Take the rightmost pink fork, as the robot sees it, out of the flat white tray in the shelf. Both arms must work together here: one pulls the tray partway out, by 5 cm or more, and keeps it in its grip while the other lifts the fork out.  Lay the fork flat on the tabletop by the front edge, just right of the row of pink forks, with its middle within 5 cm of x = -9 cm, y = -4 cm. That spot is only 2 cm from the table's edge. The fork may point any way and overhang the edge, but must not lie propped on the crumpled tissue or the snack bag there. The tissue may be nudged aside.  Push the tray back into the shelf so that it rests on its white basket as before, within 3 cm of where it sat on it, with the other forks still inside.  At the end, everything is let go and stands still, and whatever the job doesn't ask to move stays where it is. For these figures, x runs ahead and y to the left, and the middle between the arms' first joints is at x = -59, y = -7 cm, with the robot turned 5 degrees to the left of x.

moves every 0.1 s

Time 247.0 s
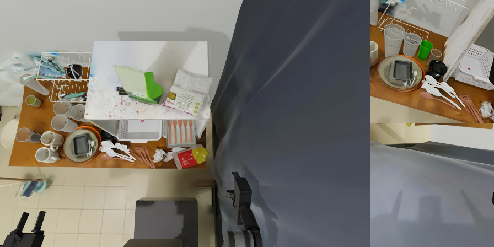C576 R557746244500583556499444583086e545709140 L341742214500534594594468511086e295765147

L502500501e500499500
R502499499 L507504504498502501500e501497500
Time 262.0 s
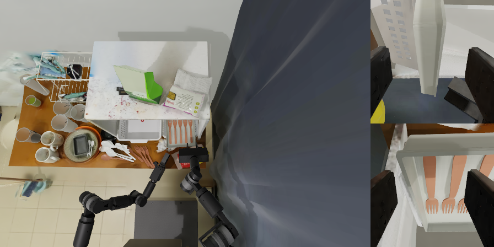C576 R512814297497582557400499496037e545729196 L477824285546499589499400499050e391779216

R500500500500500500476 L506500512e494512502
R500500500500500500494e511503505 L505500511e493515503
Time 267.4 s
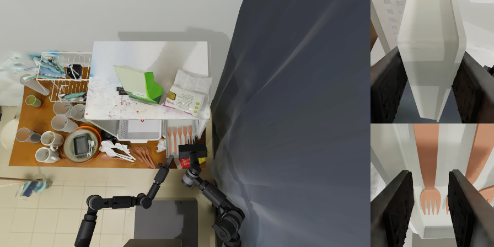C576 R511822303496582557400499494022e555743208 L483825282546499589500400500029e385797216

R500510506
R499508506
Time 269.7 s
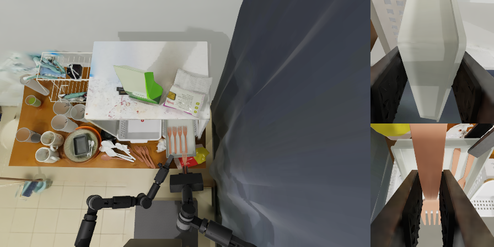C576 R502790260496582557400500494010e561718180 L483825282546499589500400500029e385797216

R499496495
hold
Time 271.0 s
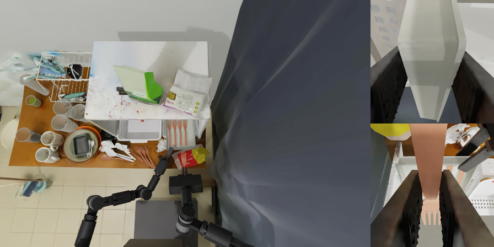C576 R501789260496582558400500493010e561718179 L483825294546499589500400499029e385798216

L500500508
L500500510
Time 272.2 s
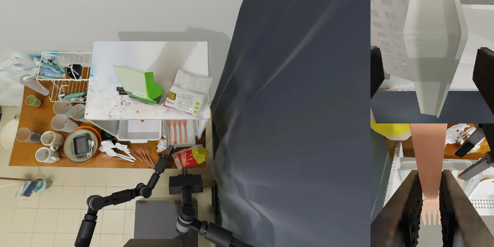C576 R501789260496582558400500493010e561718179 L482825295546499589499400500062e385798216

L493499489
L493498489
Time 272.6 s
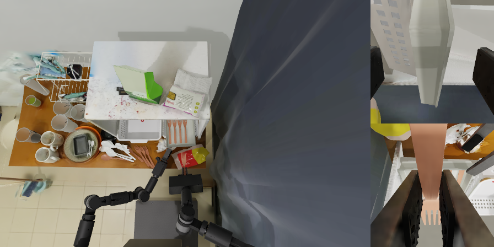C576 R501789260496582558400500493010e561718179 L480824291546499589499400500062e381798217

L484486484500496500524e488499502
L470474472500492500524
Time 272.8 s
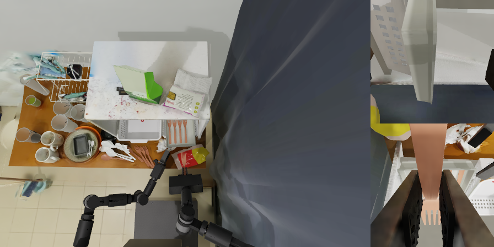C576 R501789260496582558400500493010e561718179 L475820286543499590499400500083e378797218

L461471480500491500506
L455471491500490500500
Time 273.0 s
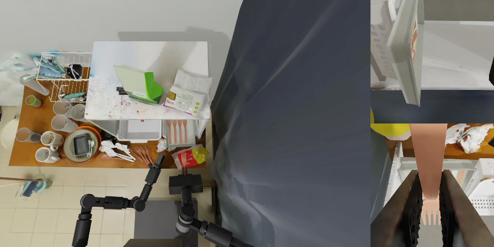C576 R501789260496582558400500493010e561718179 L466814282536499593500400499086e374794219

L453470500500490500500e481468505
L453470504500491499500e481461504
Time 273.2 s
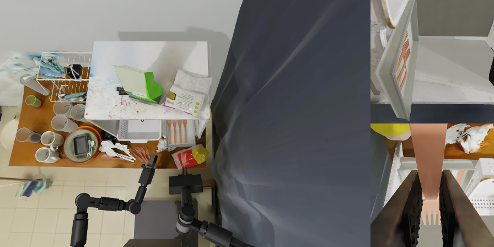C576 R501789260496582558400500493010e561718179 L456807282530499596499400500086e369788220

L453468507500491500500
L454469508500491500500
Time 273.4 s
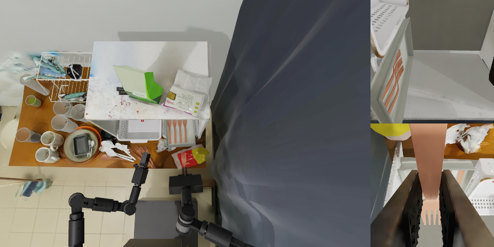C576 R501789260496582558400500493010e561718179 L446801284523500597499400500086e364782220

L454470509500491500500
L454470509500491500500e479465495
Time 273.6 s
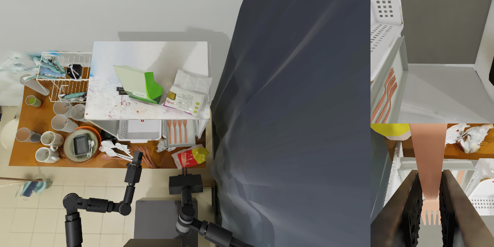C576 R501789260496582558400500493010e561718179 L436795285516500599499400500086e359778219

L474483505500494500500e491472496
L493494502
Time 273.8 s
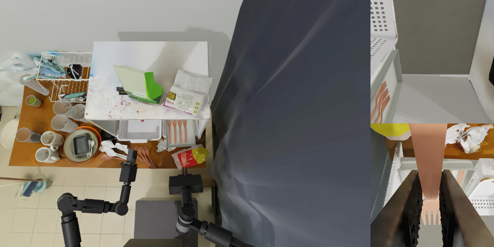C576 R501789260496582558400500493010e561718179 L431791287513499599499400499086e357772219

hold
hold
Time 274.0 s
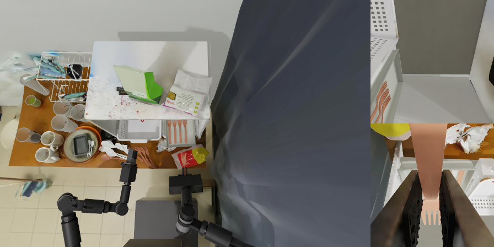C576 R501789260496582558400500493010e561718179 L431791287513499599499400499086e357772219

hold
R498502501500499500490e501501502
R494508503499496499490e500505509
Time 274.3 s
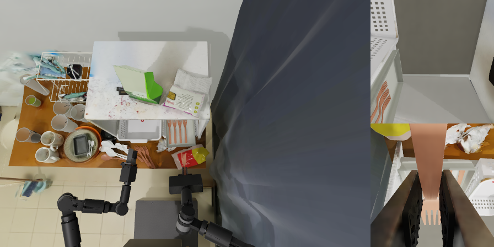C576 R501790260496582557400500493010e561718180 L431791287513499599499400499086e357772219

R489515505499493497490e499510518
R483522506499490497490e498516526
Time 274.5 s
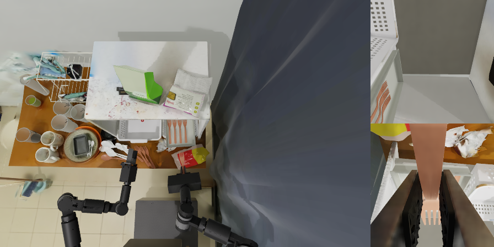C576 R498794261494582556401502486010e561721185 L431791287513499599499400499086e357772219

R478528507498487496490e498522532
R473533507497485496490e496529537
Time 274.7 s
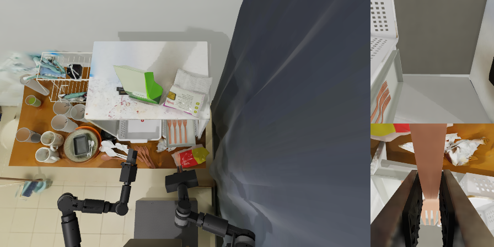C576 R493801263491584554403505476010e560726192 L431791287513499599499400499086e357772219

R469537506497484497490e496536539
R467538506498484499490e497542539
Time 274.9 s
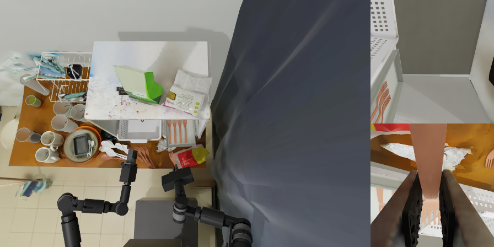C576 R486808264486585551407507464010e560735201 L431791287513499599499400499086e357772219

R466540505499484500490e497549538
R466541504499485501490e496554535
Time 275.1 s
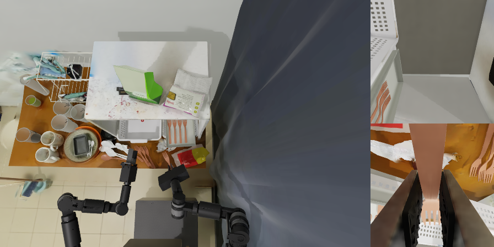C576 R479817265479585549412506452010e559745208 L431791287513499599499400499086e357772219

R468539503499486502490e495557529
R470537504500488503490e495560524
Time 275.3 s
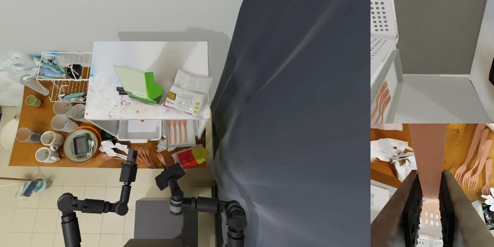C576 R471825266473584546418505443010e558758214 L431791287513499599499400499086e357772219

R474537504500491504490e495561518
R480537504500493504490e496561512
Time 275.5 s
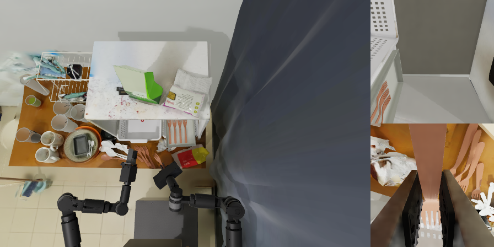C576 R466832267467583545422503438010e557771218 L431791287513499599499400499086e357772219

R485535504500494503490e496558506
R489533504500496503490e495553501
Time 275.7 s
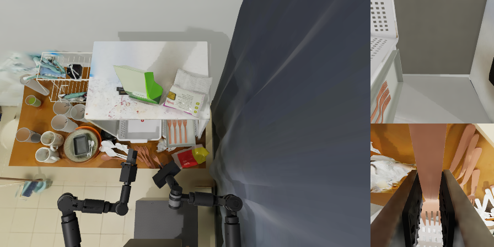C576 R463840268464582544424501435010e556783219 L431791287513499599499400499086e357772219

R494531503e496548498
R497526503e496541495
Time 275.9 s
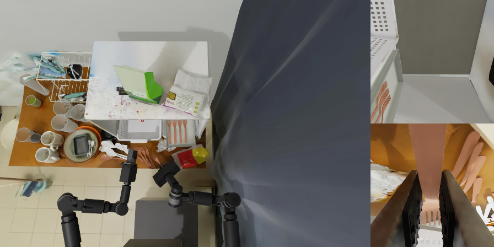C576 R462846269463582544425501434010e555793218 L431791287513499599499400499086e357772219

R499522503500500501490e497533495
R500517502e500524495
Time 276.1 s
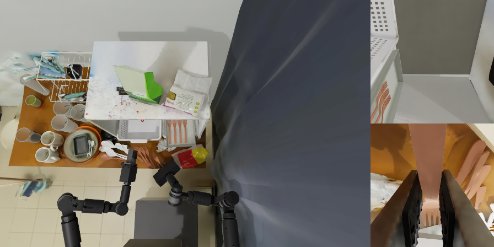C576 R462850270462582544425500434010e554799217 L431791287513499599499400499086e357772219

R501510501e500513497
R501503500e500504499
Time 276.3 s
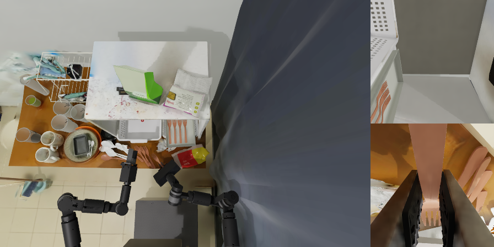C576 R462851270462581544425500434010e554802217 L431791287513499599499400499086e357772219

hold
hold
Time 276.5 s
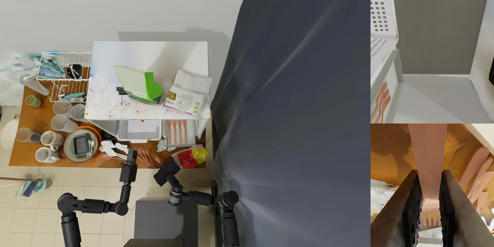C576 R462852270462582544425500434010e554802217 L431791287513499599499400499086e357772219

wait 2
R498505503
R496510505
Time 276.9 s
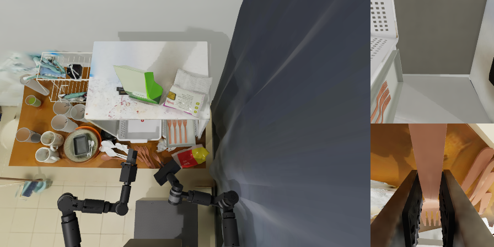C576 R462853271462581544424500435010e554802217 L431791287513499599499400499086e357772219

R495512504
R495512505
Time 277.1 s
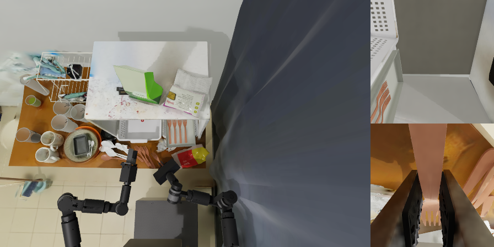C576 R461855272462581544424500435010e553803216 L431791287513499599499400499086e357772219

R496510504
R497510502
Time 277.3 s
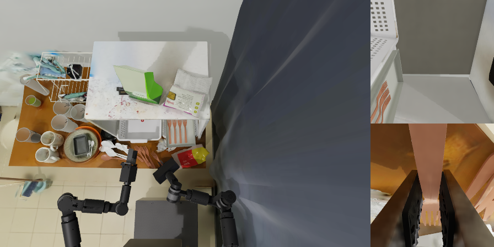C576 R461857273462581544424500435010e552804216 L431791287513499599499400499086e357772219

R498511501
R499509500
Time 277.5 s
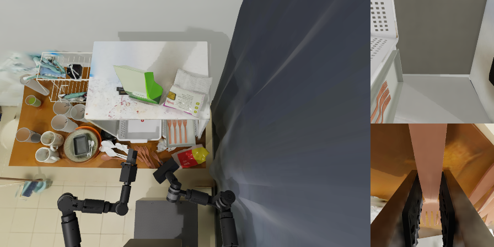C576 R460860273462581544424500435010e551805215 L431791287513499599499400499086e357772219

R499506500
R499504500
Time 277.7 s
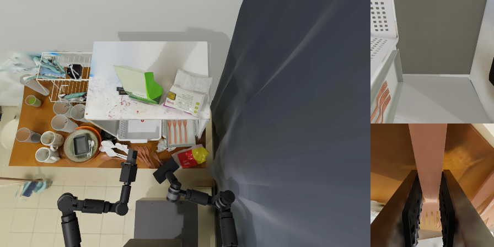C576 R460861273462581544424500435010e551806215 L431791287513499599499400499086e357772219

R500502500
R500501500500500500514
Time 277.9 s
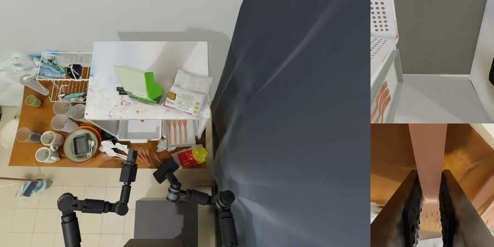C576 R460861273462581544424500435013e551806215 L431791287513499599499400499086e357772219

R500500500500500500512
R500500500500500500505
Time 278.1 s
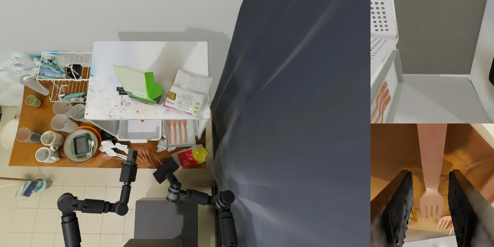C576 R460861273462581544424500435022e551806215 L431791287513499599499400499086e357772219

hold
hold
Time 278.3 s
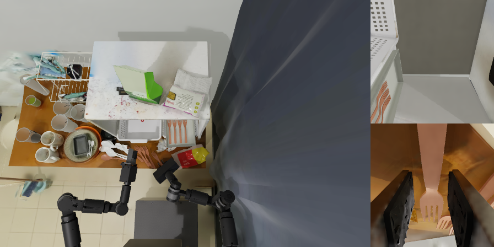C576 R460861273462581544424500435022e551806215 L431791287513499599499400499086e357772219

hold
R500487499
R501474498
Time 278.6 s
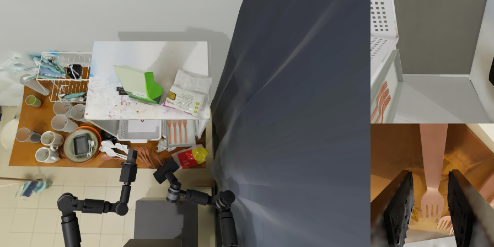C576 R460858273462582543424500435022e552805216 L431791287513499599499400499086e357772219

R507463492500500501540
R514456485500500500540
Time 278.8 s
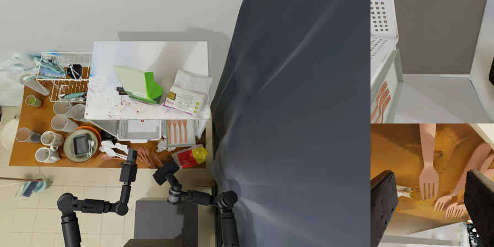C576 R462850270462582543425499434054e554801217 L431791287513499599499400499086e357772219

R521458478500500500540
R525462472500500500524
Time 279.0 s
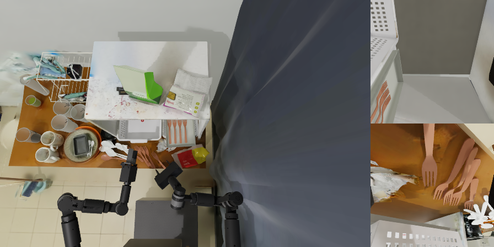C576 R464842266461581543425499434083e558797218 L431791287513499599499400499086e357772219

R516480484500500500505
R500500500500500500500
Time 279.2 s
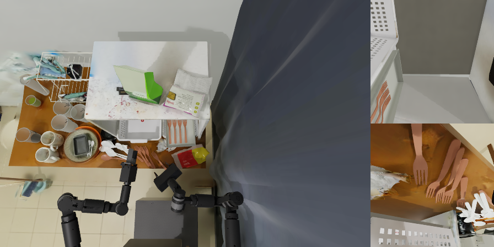C576 R463840263459581542426498433085e558797218 L431791287513499599499400499086e357772219

R500500500500500500500
R507504503
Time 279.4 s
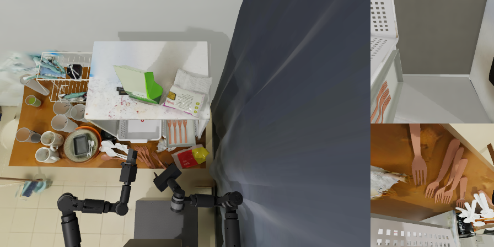C576 R464841263460581542426498433085e557798218 L431791287513499599499400499086e357772219

R500503503
hold
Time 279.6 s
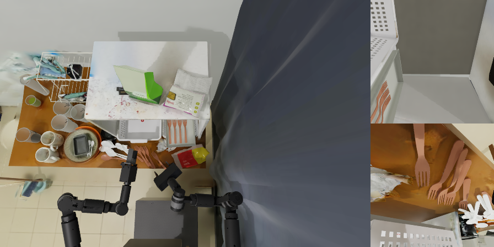C576 R464842264461582542425498433085e557798218 L431791287513499599499400499086e357772219

hold
hold
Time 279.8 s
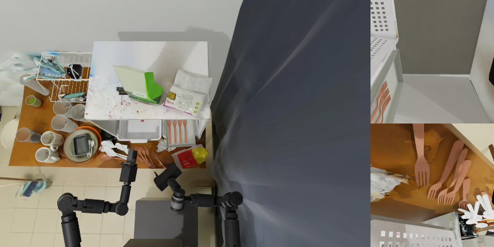C576 R464842264461582542425498433085e557798218 L431791287513499599499400499086e357772219

hold
hold
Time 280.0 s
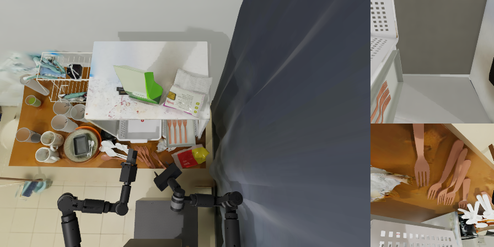C576 R464842264460582542425498433085e557798218 L431791287513499599499400499086e357772219

hold
hold
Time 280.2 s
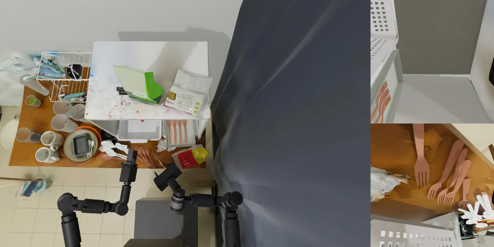C576 R464842264460582542425498433085e557798218 L431791287513499599499400499086e357772219

hold
hold
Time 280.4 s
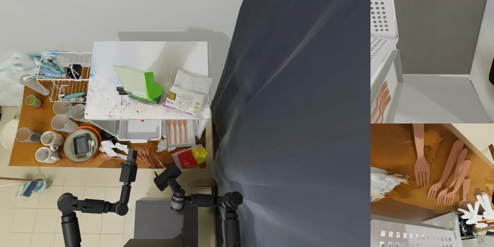C576 R464842264460582542425498433085e557798218 L431791287513499599499400499086e357772219

hold
hold
